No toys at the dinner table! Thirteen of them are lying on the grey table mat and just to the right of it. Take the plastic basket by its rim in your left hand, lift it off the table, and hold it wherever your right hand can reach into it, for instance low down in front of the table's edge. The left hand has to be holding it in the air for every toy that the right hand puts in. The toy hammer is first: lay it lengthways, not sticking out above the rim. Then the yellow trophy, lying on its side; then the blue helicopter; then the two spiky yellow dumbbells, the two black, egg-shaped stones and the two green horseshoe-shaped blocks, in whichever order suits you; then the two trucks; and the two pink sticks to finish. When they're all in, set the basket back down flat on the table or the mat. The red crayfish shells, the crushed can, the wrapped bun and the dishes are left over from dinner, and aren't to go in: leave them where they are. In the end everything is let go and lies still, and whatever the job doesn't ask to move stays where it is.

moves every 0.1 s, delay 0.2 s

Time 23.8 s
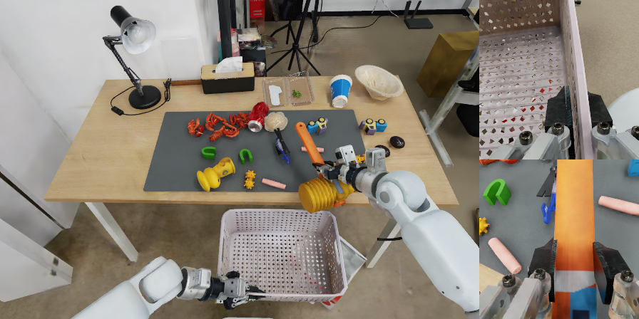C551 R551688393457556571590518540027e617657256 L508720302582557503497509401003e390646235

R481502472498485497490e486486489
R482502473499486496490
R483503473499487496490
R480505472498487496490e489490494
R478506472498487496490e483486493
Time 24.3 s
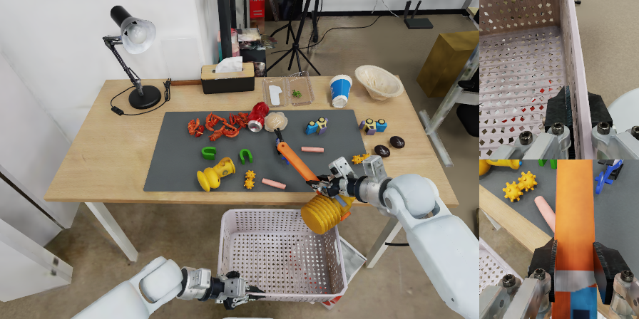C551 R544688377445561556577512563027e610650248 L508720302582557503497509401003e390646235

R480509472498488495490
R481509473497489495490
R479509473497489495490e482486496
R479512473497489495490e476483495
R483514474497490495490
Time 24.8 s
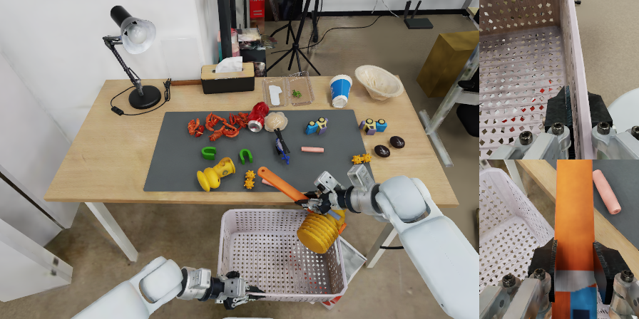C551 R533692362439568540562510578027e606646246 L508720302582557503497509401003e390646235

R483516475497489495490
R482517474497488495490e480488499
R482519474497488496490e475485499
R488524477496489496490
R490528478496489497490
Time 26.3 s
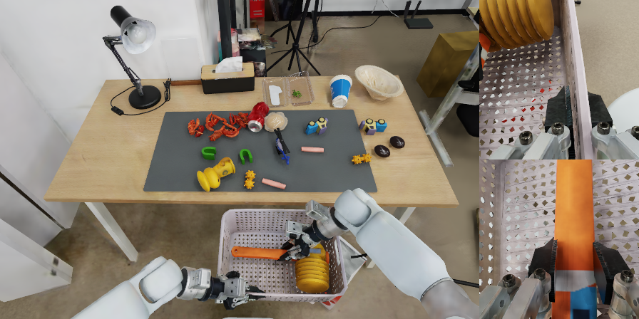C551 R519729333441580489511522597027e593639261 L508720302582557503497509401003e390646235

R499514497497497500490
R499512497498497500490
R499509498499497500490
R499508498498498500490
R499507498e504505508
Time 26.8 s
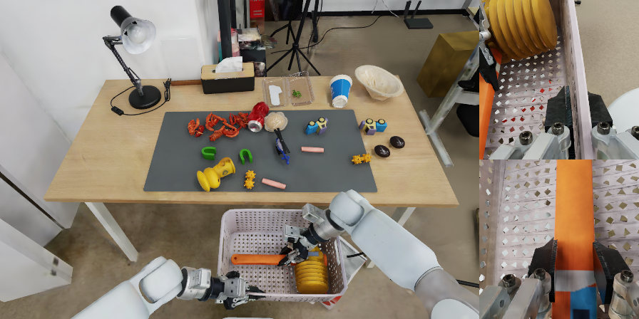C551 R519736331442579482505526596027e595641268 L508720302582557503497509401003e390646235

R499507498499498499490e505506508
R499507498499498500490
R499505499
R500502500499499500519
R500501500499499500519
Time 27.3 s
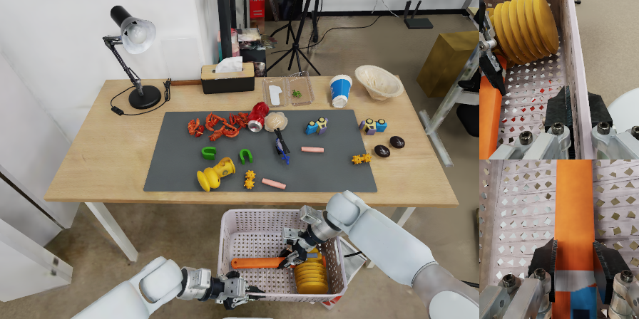C551 R518740330443580479503528596027e596643271 L508720302582557503497509400003e390646235

R499501500500500500516
R499501499500500500506
hold
hold
hold
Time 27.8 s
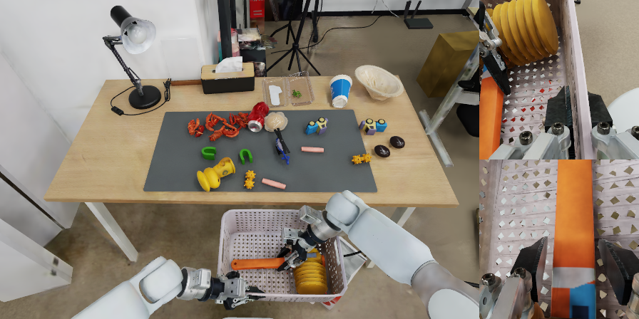C551 R519740330443579478503528596044e596643272 L508720302582557503497509400003e390646235

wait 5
R492488504
R484476508502500500500
R477463513507499500500
R473454514510498500500
R472452519514496499500e491493491
R474454524516496499500e492495495
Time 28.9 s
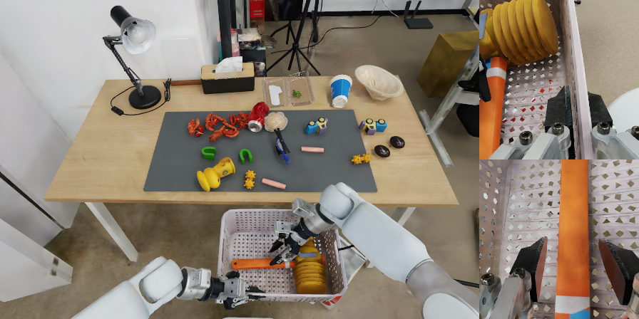C551 R511729333443580481502524597045e591640271 L508720302582557503497509401003e390646235

R475455530517495499500
R477457535518494499500
R478459538518493499500
R480461540517493499500
R481466539516493499500e488501520
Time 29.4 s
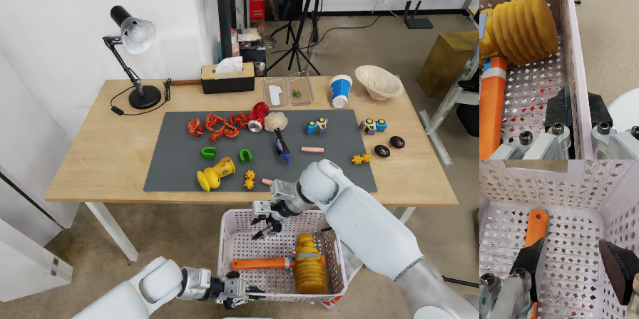C551 R498707347446584499492495600045e584636270 L508720302582557503497509401003e390646235

R483471539515493499500e490504522
R484477535512493499508
R486481533510494499508
R488484531509494499506
R489487532509494498511
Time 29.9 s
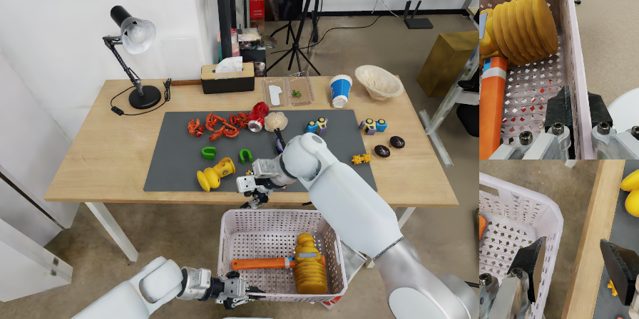C551 R488692365447584514478471593049e576636278 L508720302582557503497509401003e390646235

R489489534509494497510e488509526
R489490532509494497507e490511527
R489492528507495499510
R491494524506496498509
R495497521505496498506
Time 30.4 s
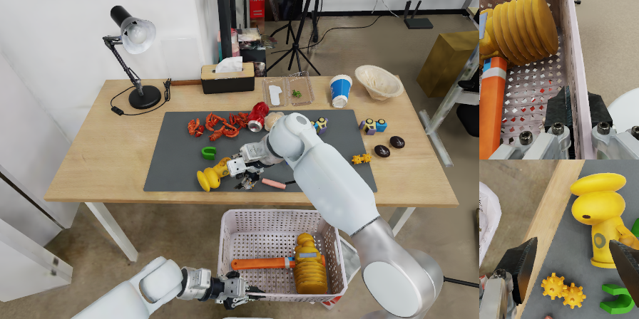C551 R482687381449583520466458584063e568639290 L508720302582557503497509401003e390646235

R497497514503498499500e497508513
R498498512502499499508e500508512
R496497510502498500508
R497498510503498500506
R499499509
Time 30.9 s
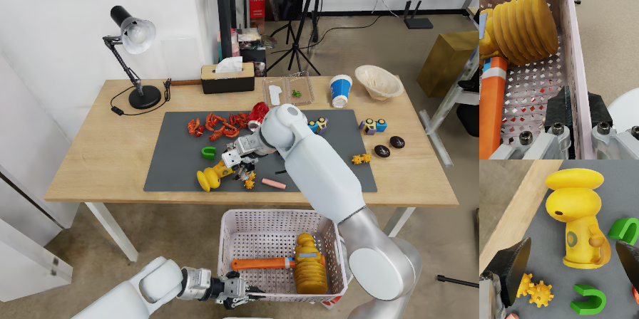C551 R479686388450583523460454579074e564642297 L508720302582557503497509401003e390646235

R499499509502499499500
R499499509
R498499508502499499500e500507510
R499499507e503507509
R499498503
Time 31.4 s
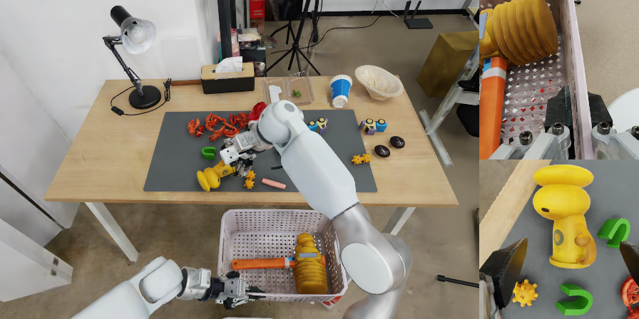C551 R478685392450583524457452576077e562644299 L508720302582557503497509401003e390646235

R502498502
R502500501
R502500501
R502499502
R502499502
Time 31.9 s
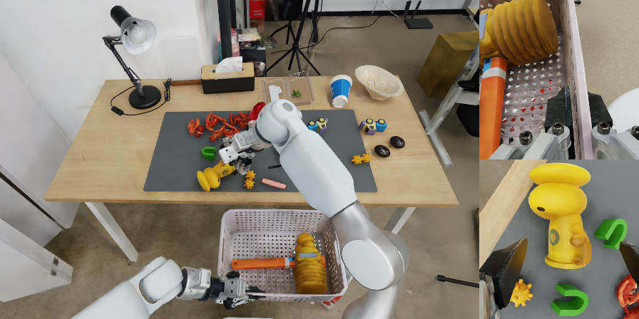C551 R477685393450583525456451576077e562646301 L508720302582557503497509401003e390646235

hold
hold
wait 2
R495513504499500499500
R489527508498499499500
R488529507497499498500
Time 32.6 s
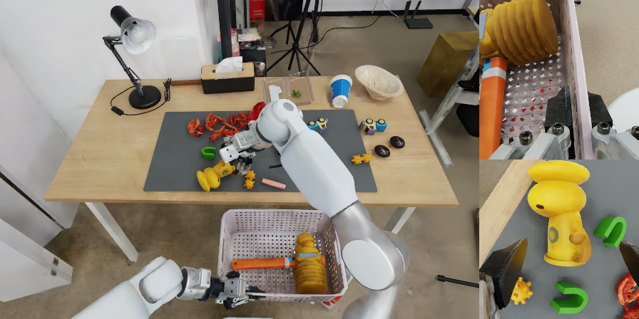C551 R478685394450583525456451576077e562646301 L508720302582557503497509401003e390646235

R490529508497499498500
R488529509497499498500e491517519
R489531509497499498500e492518520
R487524504497499499500
R490518505498499499500
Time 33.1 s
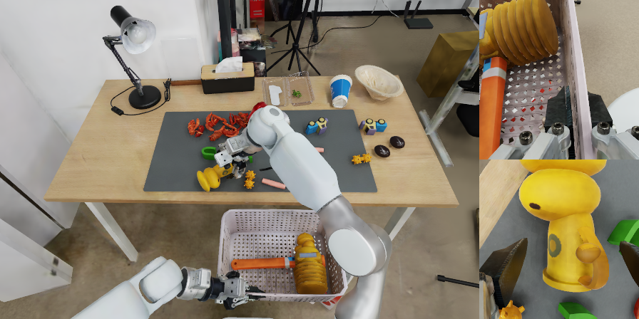C551 R473699399453586521455456577077e558651309 L508720302582557503497509401003e390646235

R494511503499499499460
R499504501499500500460
R500499499500500500460
R499500499500500500460
R499500499500500500460
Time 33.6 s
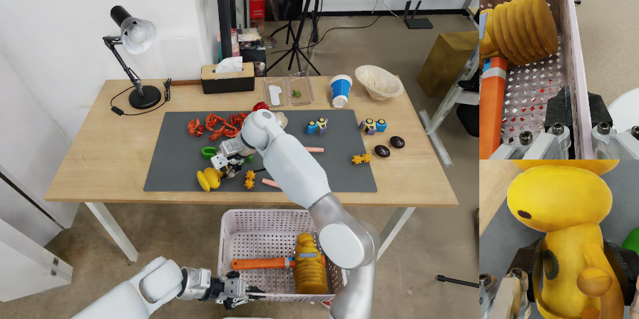C551 R469707400453587518453459578047e554656313 L508720302582557503497509401003e390646235

R499500499500500500460
R499500499500500500460
R501487498
R502474497501500500490
R507458494505500503490
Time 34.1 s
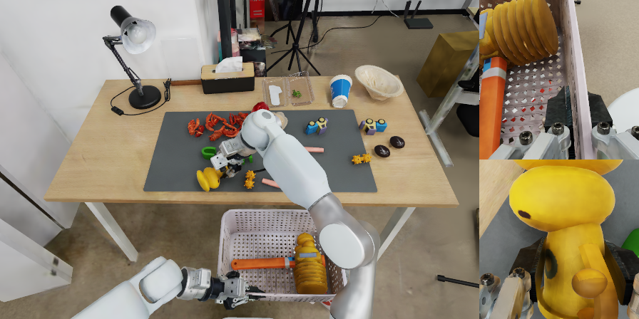C551 R469707400453587518453459578045e554656313 L508720302582557503497509401003e390646235

R513452489507500504490e526485483
R516456488507500504490e528487483
R510464487505499503490
R504482492
R501494497
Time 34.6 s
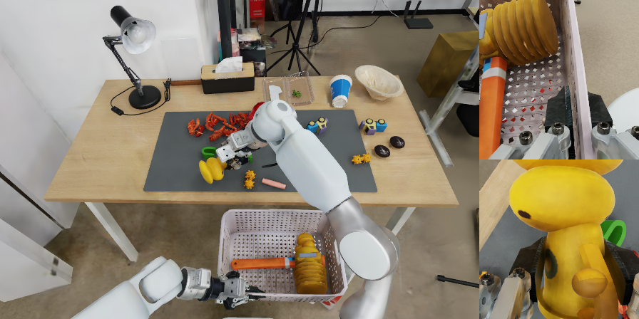C551 R475687396450583525456451575045e562650307 L508720302582557503497509401003e390646235

hold
hold
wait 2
R508504489500503501490
R515509476499506501490
R516511472499505499490
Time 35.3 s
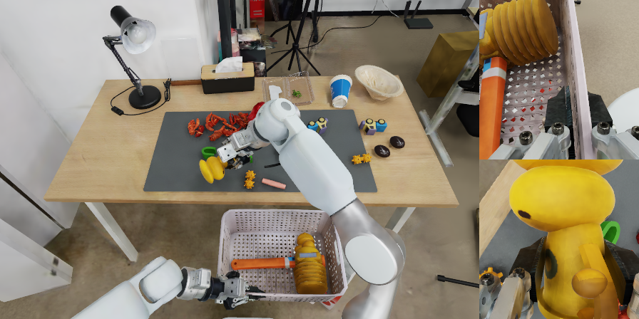C551 R476684394449582525455450574045e563649305 L508720302582557503497509401003e390646235

R513514470499504499490
R515514469499505500490
R517513469498505500490
R516513468498504499490
R517513468499505499490
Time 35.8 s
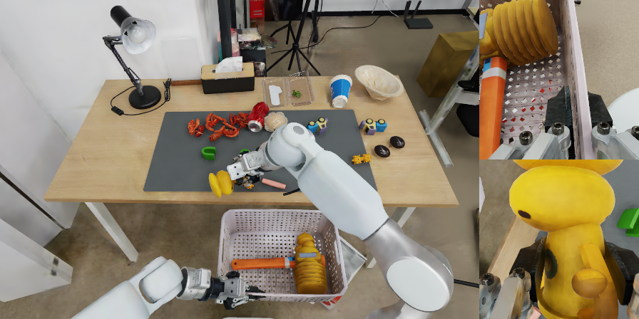C551 R484688383451582531465450579045e579644293 L508720302582557503497509401003e390646235

R516511469499505500490
R516511468499505500490
R517510468500505500490
R516508468500504500490
R515514470500505500490
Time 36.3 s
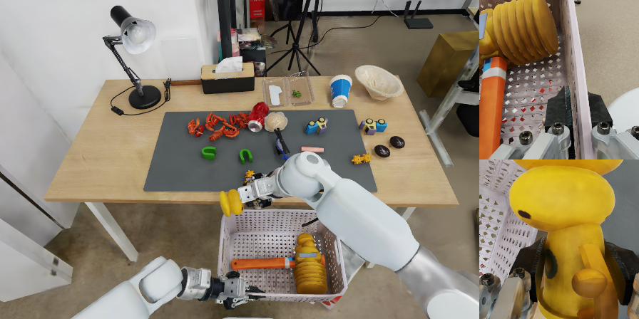C551 R494694366455582534474451583045e593644279 L508720302582557503497509401003e390646235

R515520472500506500490
R513521473499505500490
R508527482498505500490e505497478
R504534489498506501490e497493482
R505538492498506499490
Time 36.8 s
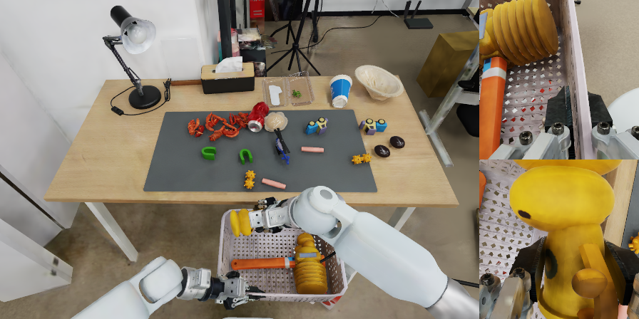C551 R501702353458582539484451586045e603647268 L508720302582557503497509401003e390646235

R503538493497506499490
R500537496496505501490e490492498
R499538497496505501490e485489498
R501534500497505499490
R500528499497504500490
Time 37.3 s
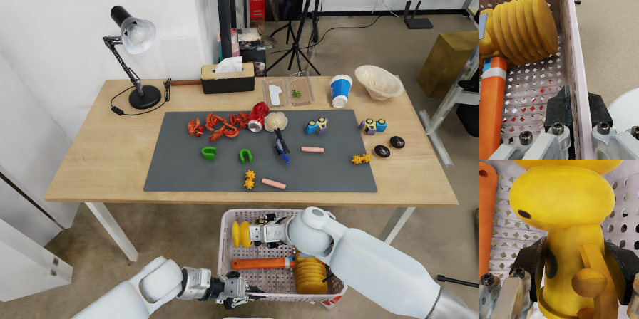C551 R502719350460583540494454589045e601644264 L508720302582557503497509401003e390646235

R500524500497503500490e484490500
R500516499e481486493
R501512501500502499490
R500511501
R500512498498501500490
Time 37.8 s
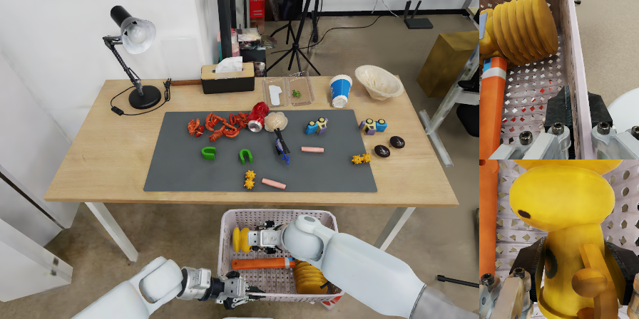C551 R501730350463584539499457590045e594640264 L508720302582557503497509401003e390646235

R500510499e485491496
R499509500499502500490e482489494
R501508501
R500509500
R500508500499501500490
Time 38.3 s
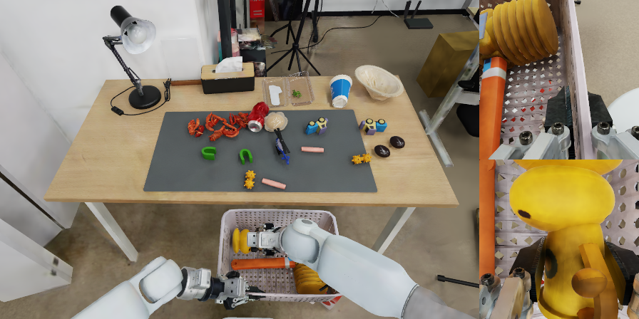C551 R501735351463584539502458591045e590637263 L508720302582557503497509401003e390646235

R500505499499501500515e492496498
R500502500499500500515e493496497
R501501500500500500513
R501501500500500500505
R500501500
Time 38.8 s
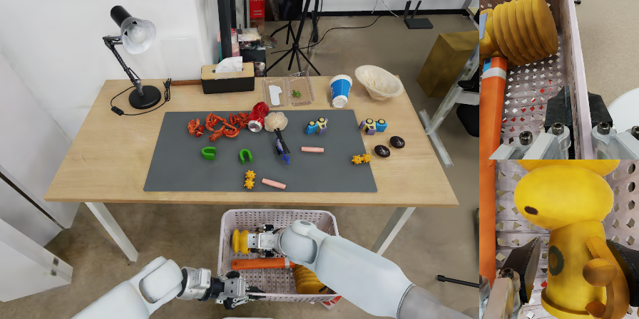C551 R501737351464585539503459591057e588636263 L508720302582557503497509400003e390646235

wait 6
R506487494500501501500
R512473488500502503500
R517456487501507504500
R521449487501512504500e507502446
R519444499500514506500e496498451
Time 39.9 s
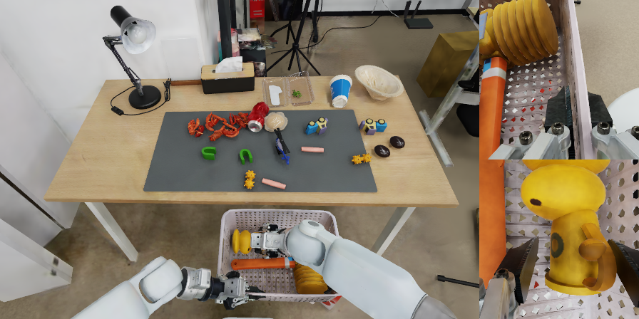C551 R505730347463584539506460591059e591637256 L508720302582557503497509400003e390646235

R520445511499516508500
R517448527498516510500
R513451536498515512500e483491499
R511457544497515513500e476488507
R511460547498514513500
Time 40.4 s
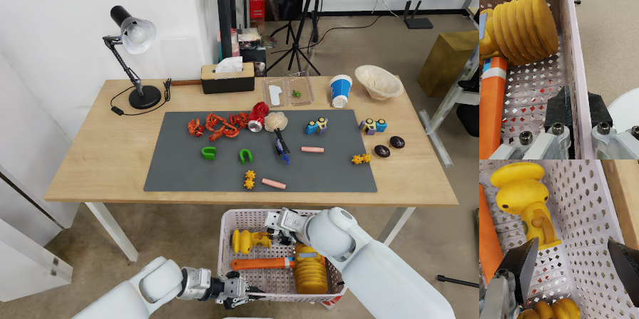C551 R514704351463581546535466588059e591637241 L508720302582557503497509400003e390646235

R510467546498513513500
R509471542499512512500e480492516
R507478538500512510500e474490511
R509482536500512508500
R508487532500511507500
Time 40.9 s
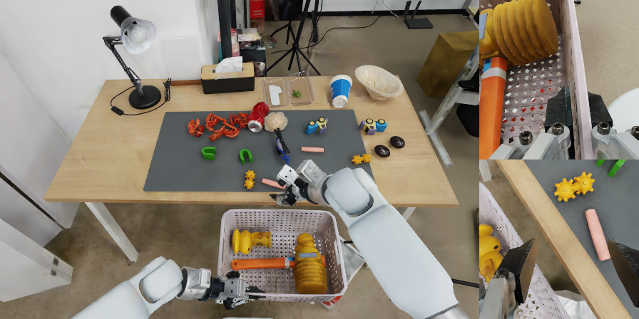C551 R518687372456573552560481578059e582632248 L508720302582557503497509400003e390646235

R507489532500511507500e482495513
R506491532500512507500e480495513
R510495535501513506500
R509498535501513506500
R508502535501514505500
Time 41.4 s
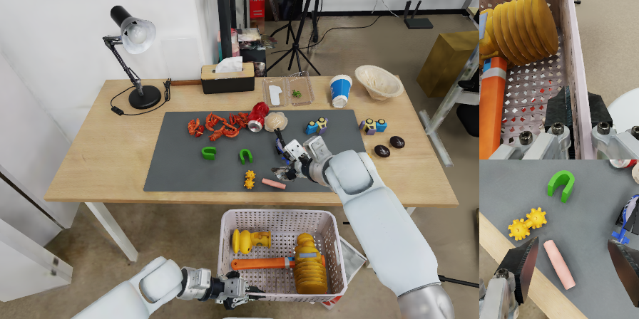C551 R521681390458567562577490563059e573630255 L508720302582557503497509400003e390646235

R508505534502514504500
R507508531501514503496e502504521
R507510527500513502500e511506522
R500507518500507503500
R500506514501506502500
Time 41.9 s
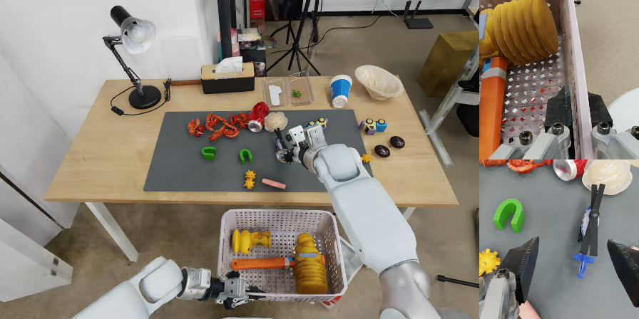C551 R526683407472563573592495540058e569630264 L508720302582557503497509400003e390646235

R503505514501507502500e511506514
R502507512500506501500e518509516
R500505509500504502500
R498503507500503501500
R501502507500503501500e514508511
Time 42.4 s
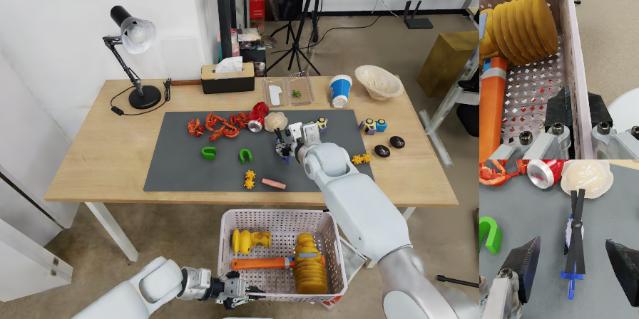C551 R527686415479561576596497528056e574633272 L508720302582557503497509401003e390646235

R500502506500503501500e520510513
R499503505500502502500
R498502505500502501500
R501502504
R500500502e512507507
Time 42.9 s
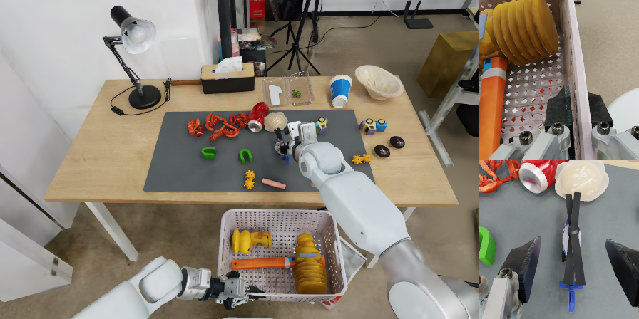C551 R528688418482561578597499523056e578636277 L508720302582557503497509401003e390646235

Re513507506
hold
hold
hold
hold
